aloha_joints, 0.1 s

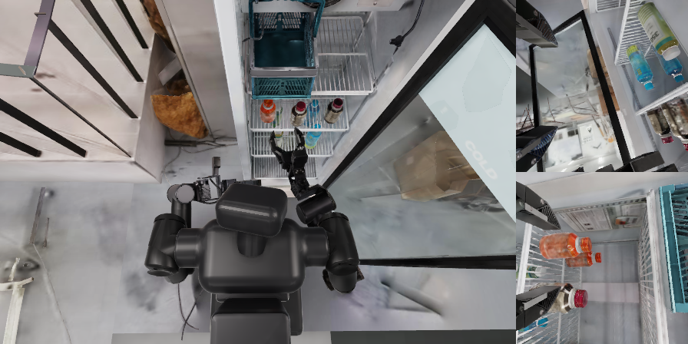R joints 21 -16 15 -147 -13 35 -17, 454 -121 395, 98 18 -12, 18 -98 -4, 83. L joints 12 8 5 -120 66 82 -15, 291 -24 225, 19 -93 -31, -26 -35 90, 106. Camera -35 -16 1344, 32 0 -95, -1 -100 0
[0.213, 0.144, 0.081, -2.092, 1.160, 1.425, -0.258, 1.00, 0.369, -0.272, 0.257, -2.564, -0.223, 0.618, -0.289, 0.78]

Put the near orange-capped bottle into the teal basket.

[0.213, 0.144, 0.081, -2.092, 1.160, 1.425, -0.258, 1.00, 0.248, -0.285, 0.310, -2.538, -0.261, 0.705, -0.336, 0.74]
